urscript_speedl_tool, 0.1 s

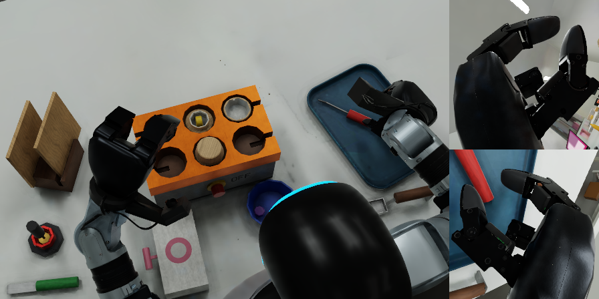R 277 908 504, -33 93 16, 48 2 87, 32, tips 12 66 132, 11 103 132, -36 41 63. L -77 685 369, 49 12 87, -31 95 5, 11, tips 6 -79 127, 6 -93 127, -41 -45 60. Camera 950, 0 90 43, 100 0 0

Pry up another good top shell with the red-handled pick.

speedl(in_tool([-0.004, -0.001, 0.001, 0.00, 0.00, 0.00]), a=5) # right
rq_move(153) # right
set_thumb([0.000, 0.000, 0.000]) # right
set_index([0.000, 0.000, 0.000]) # right
set_middle([0.000, 0.000, 0.000]) # right
speedl(in_tool([0.000, 0.000, 0.000, 0.00, 0.00, 0.00]), a=5) # left
rq_move(210) # left
set_thumb([0.000, 0.000, 0.000]) # left
set_index([0.000, 0.000, 0.000]) # left
set_middle([0.000, 0.000, 0.000]) # left
